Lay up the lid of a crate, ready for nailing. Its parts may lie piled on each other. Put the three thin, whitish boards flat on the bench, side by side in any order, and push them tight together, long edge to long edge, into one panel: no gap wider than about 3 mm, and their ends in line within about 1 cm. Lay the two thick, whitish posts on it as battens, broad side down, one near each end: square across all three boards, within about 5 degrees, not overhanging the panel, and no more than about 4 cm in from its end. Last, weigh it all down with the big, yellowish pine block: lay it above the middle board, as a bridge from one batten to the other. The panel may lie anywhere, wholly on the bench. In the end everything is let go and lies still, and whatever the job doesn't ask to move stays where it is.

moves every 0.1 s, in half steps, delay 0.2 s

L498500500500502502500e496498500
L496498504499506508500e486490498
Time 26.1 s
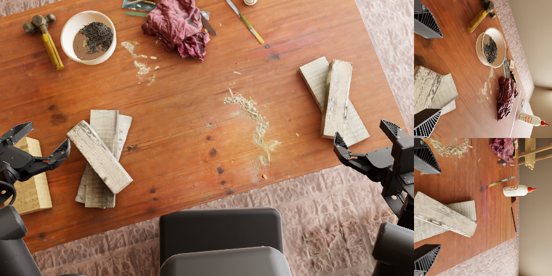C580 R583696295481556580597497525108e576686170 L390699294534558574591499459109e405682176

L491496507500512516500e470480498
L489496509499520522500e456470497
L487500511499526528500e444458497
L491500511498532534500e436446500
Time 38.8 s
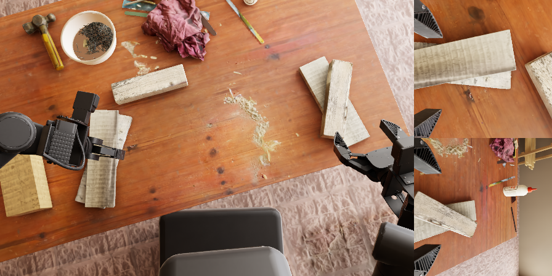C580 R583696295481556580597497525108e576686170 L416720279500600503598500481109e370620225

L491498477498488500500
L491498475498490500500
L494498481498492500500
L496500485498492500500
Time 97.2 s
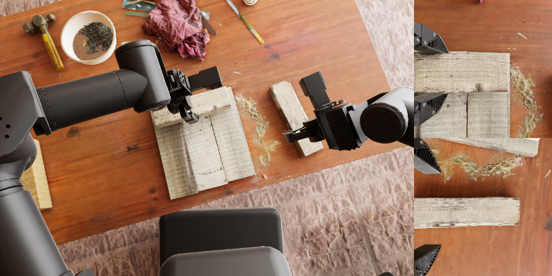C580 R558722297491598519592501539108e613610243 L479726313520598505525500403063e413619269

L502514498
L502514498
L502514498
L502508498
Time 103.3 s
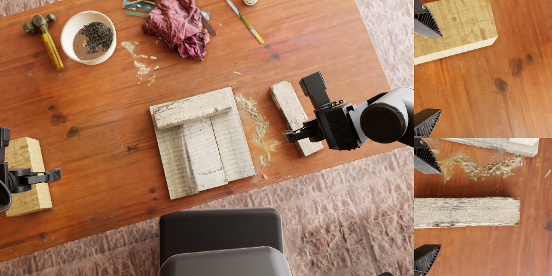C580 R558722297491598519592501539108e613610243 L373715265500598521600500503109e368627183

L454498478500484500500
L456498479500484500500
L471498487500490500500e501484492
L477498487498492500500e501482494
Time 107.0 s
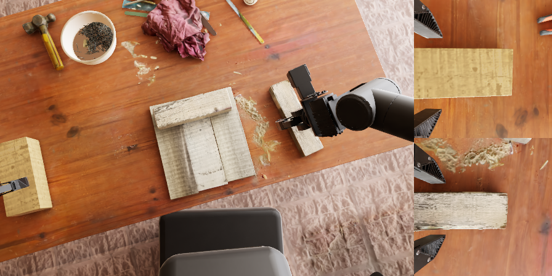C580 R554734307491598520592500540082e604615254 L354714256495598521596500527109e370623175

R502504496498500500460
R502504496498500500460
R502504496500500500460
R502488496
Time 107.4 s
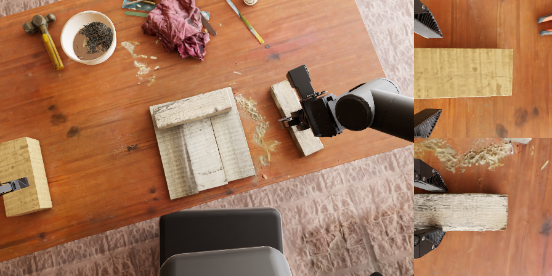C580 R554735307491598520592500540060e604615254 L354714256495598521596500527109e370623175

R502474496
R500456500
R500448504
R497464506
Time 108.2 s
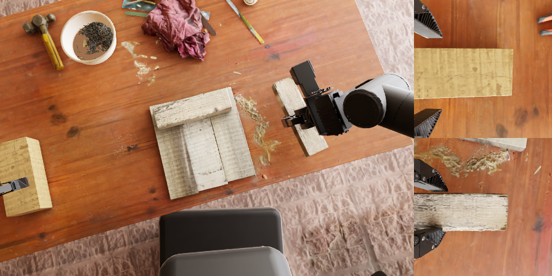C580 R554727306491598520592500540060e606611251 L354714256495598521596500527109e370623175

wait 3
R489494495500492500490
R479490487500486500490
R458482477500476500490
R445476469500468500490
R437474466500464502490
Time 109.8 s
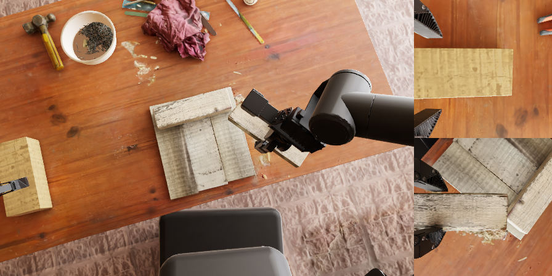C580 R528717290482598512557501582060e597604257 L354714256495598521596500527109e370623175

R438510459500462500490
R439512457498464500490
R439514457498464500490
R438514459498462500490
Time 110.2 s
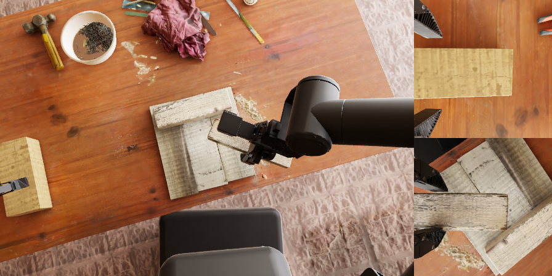C580 R516717283479598507533500594060e589603262 L354714256495598521596500527109e370623175

R439514457498462500490
R439512457500464500490
R441512457500464500490
R446512461498468500490
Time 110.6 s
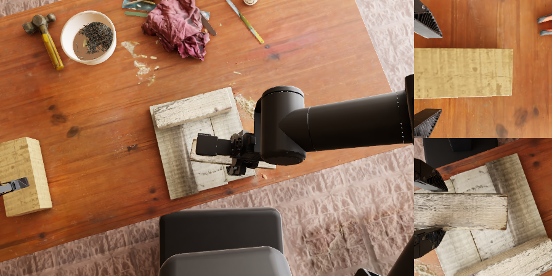C580 R504719276478598502507500600060e579603267 L354714256495598521596500527109e370623175

R453510468498472500490
R459514475500476500490
R464518478500480500490
R478514483498488500490
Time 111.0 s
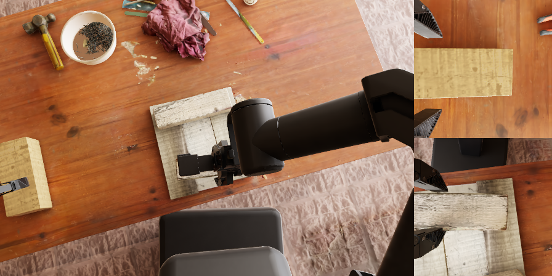C580 R495721269479598497488500599060e570604270 L354714256495598521596500527109e370623175

R489518491498494500490e493528505
R493524495e499536506
R495526491498498500490
R495520495
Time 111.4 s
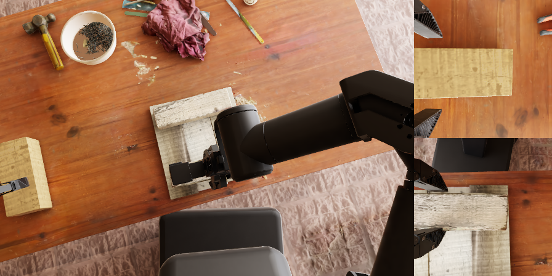C580 R490724267479598495477500597060e564607272 L354714256495598521596500527109e370623175

R496518496
R498518496500498500490
R498518498e504528502
R498518496498498500490e506532503
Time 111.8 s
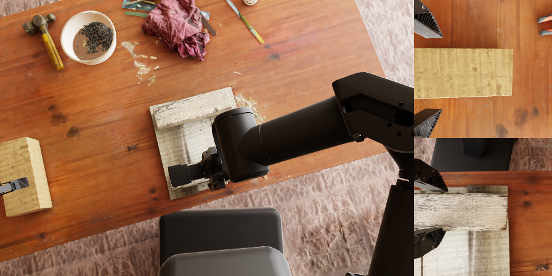C580 R488727266479598495477500597060e563610272 L354714256495598521596500527109e370623175

R497514494
R498508498
hold
hold
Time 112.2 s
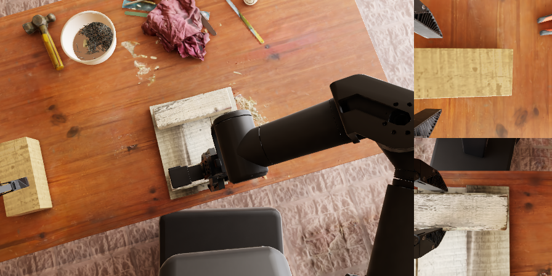C580 R488730265479598494475501597060e564615273 L354714256495598521596500527109e370623175

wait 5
R500500498500498500522 L499504506500498500500
R500500498500498500522 L497506512
R500488498500500500520 L493520527
R502476498500500500509 L489530541
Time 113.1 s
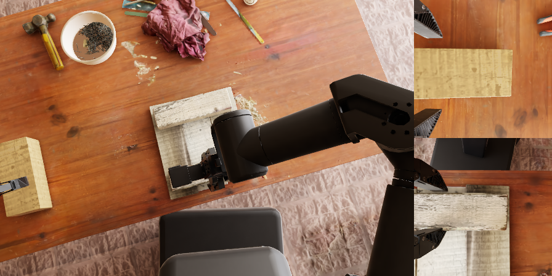C580 R488730266479598494475501597060e564615273 L353714257494598521596500527109e369623175

R506452503502502500500 L494530532
R514436504502504500500e529472491 L496526518
R533444508502514500527e550480488 L497526508498500500500
R552458504502524500527 L499526506
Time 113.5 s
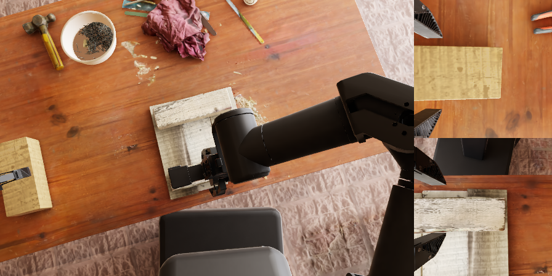C580 R489724265480598494476501597080e567612272 L352719263494598521596500528109e368624183

R566474502500528500521 L502526504
R566480502500528500509 L502526502
R570484502500530500500 L500528500
R572484500500528500500 L500528498
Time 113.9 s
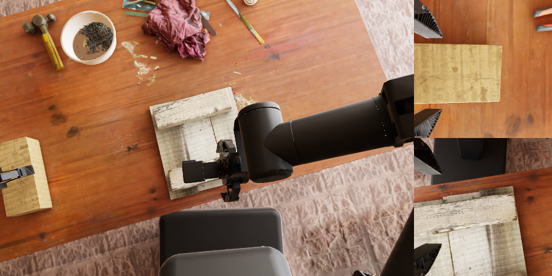C580 R499717265478598498493501600107e579609268 L351724265494598520596500528109e367624185

R574484501500528500500 L502528498
R572484500500530498500 L502526498
R572484500500530498500 L502524498
R572484500502530500500 L502524498
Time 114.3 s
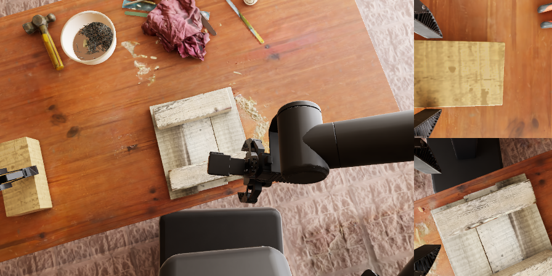C580 R511714265478598501511501599108e592608262 L351728265494598520596500528109e367624187

R575486499500530500500 L502514500498500500460
R573486496500530500500 L502506498498500500460
R562486501500526500500 L500486500500500500460
R553488498500522500500 L500472500500500500460
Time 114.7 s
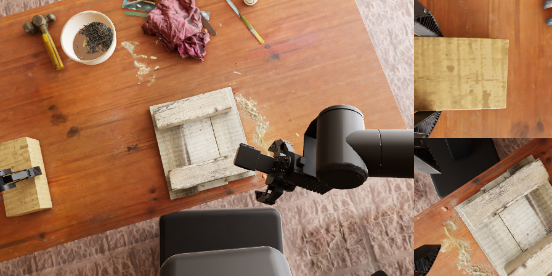C580 R526711265479598506532501595108e605607252 L351732265494598520596500528105e367625188

R548490500500520500500 L499454508502500500460
R545492497500518500500 L502446518504500500460
R530494500500512500500 L500460516
R524494499500508500500 L500480514
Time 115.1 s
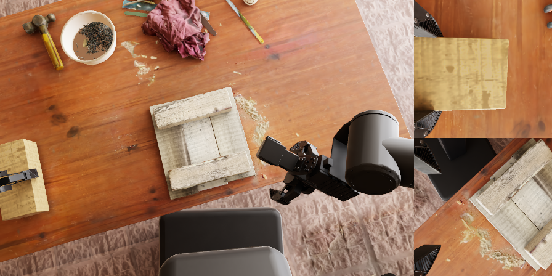C580 R538708266481598510549501587108e615609240 L351727262494598517596501528099e367624187

R525494497500510500500 L501492510
R523496497500510500500 L501494510
R520496498500508500500 L501494510
R516496498 L501494510
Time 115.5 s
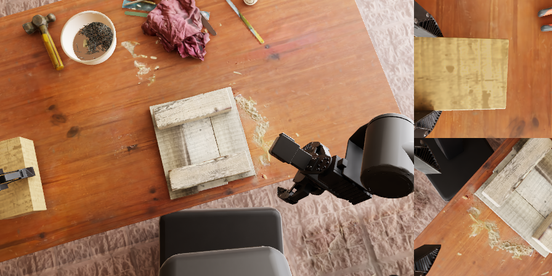C580 R543707266481598511555501584108e619610234 L351725263494598518596501528099e367624186

R514498498500504500500 L501494508
R510498497500504500500 L501496506
R510498497500506500500 L500498504
R512498497
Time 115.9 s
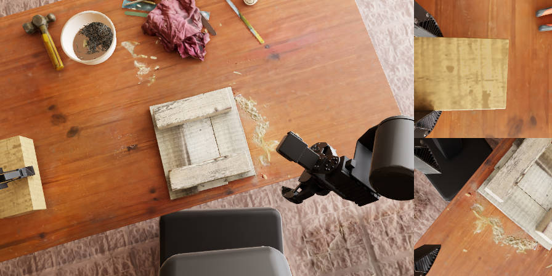C580 R546706266482598512559501581108e621611230 L351724264494598519596500528099e367624186

R512498497500504498500
R506500499
hold
hold
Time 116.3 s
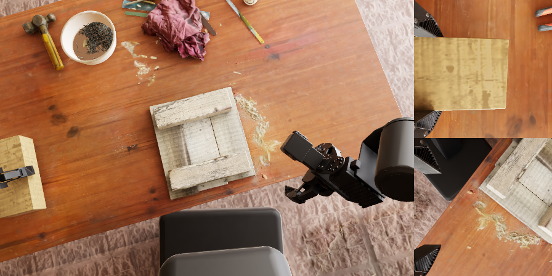C580 R548706266483598513561500579108e622611228 L351724264494598519596500528099e367624186

hold
L516498504
L534496506
L559494511
L569494510
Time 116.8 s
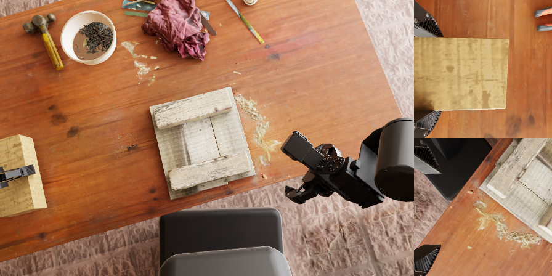C580 R548706265483598513562500579108e622611228 L353723265494598519596501529099e367624186

L575496509
L575496509
L576496507
L576496507498504498490
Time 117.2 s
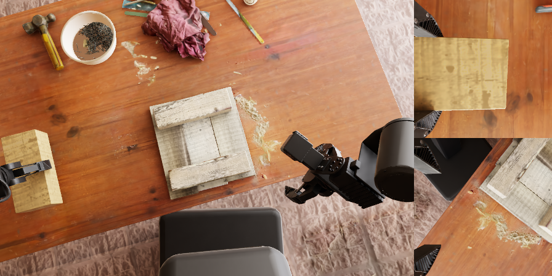C580 R548706265483598513562500579108e622611228 L366721268493598520596501529099e367624186

L576498507
L576498507
L576498505
L576496505
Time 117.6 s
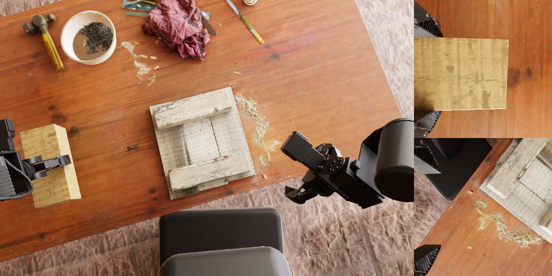C580 R548706265483598513562500579108e622611228 L380719271494598520596500528099e366624189

L576496505
L576496505
L576498503
L576498503
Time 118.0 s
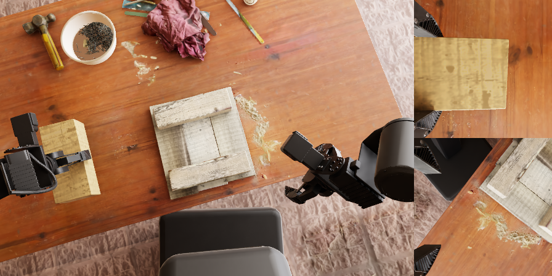C580 R548706265483598513562500579108e622611228 L395718274494598520596500528099e366624194

L576498503
L576496505
L576496505
L576496503
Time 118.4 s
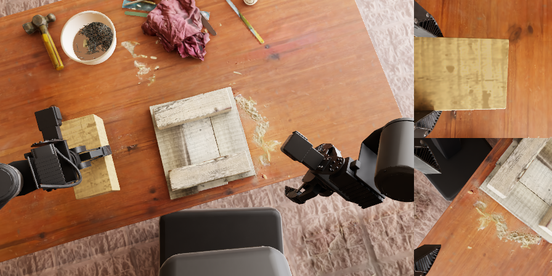C580 R548706265483598513561500579108e622611228 L409716277494598520596500528099e366624202

L574496503498504500490
L574496503
L574498505
L574498503
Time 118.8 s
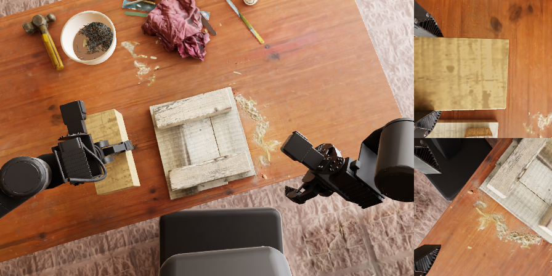C580 R548706265483598513561500579108e622611228 L424714280495598520596499528099e367624214

L574498503
L574496507
L573496509
L572498506e539488575
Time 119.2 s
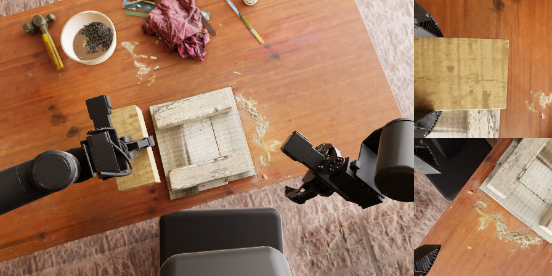C580 R548706265483598513561500579108e622611228 L438713282495598520596500528099e372625228

L574498507e545484576
L572496508
L569498510
L569498510500504500490
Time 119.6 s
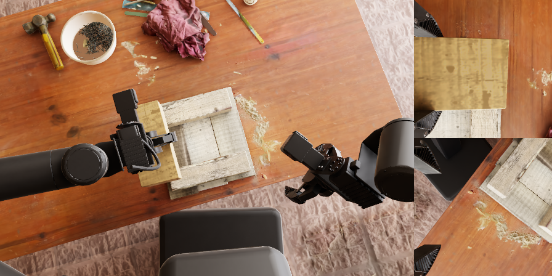C580 R548706265483598513561500579108e622611228 L452712284495598520596499527099e379624241

L571498510e561486562
L569498512e567482560
L559496513
L549498510
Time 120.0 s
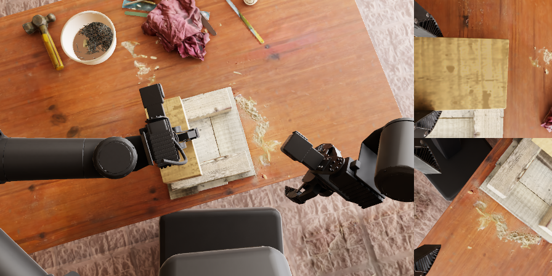C580 R548706265483598513561500579108e622611228 L468711287496598519597499526099e391623255

L545502507
L541508507
L526508503e530494518
L512516499e521496513
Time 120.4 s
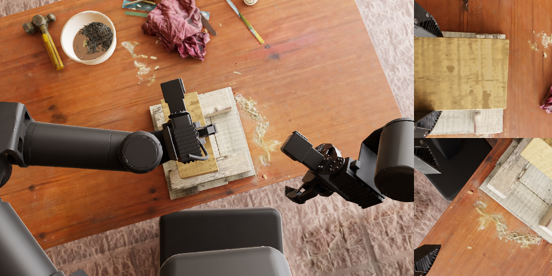C580 R548706265483598513561500579108e622611228 L478711290496598520597499526099e401622263

L504522500
L502524500
L502522498
L500520498
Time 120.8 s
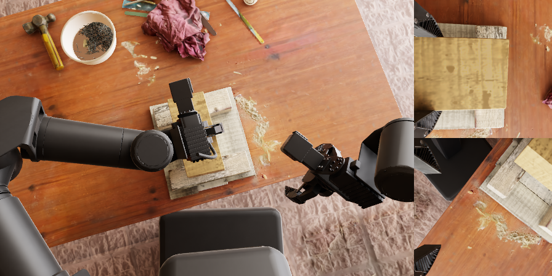C580 R548706265483598513561500579108e622611228 L482714290496598520597499526099e405622266

L500516498
L500516496
L502514498
L500514496
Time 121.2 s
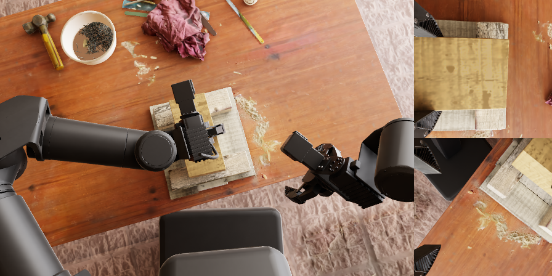C580 R548706265483598513561500579108e622611228 L482716290496598520597499526099e407623266

L500512498
L498510498
L498506498
L498506498
